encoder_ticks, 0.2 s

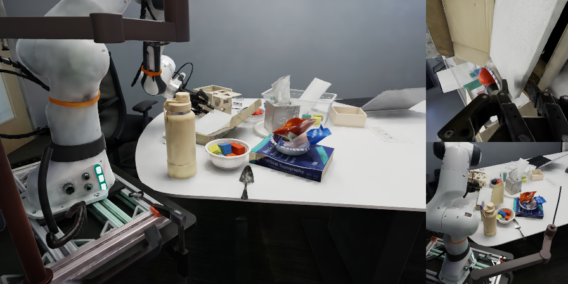R joints 7 45 25 -108 -99 110 68, 647 157 77, 61 -62 -50, -14 53 -83, 32. Camera -233 -663 442, 68 62 -40, 67 -74 0
2128,2557,2333,820,925,3298,2826,32

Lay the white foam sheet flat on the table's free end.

2113,2550,2331,820,923,3317,2810,32
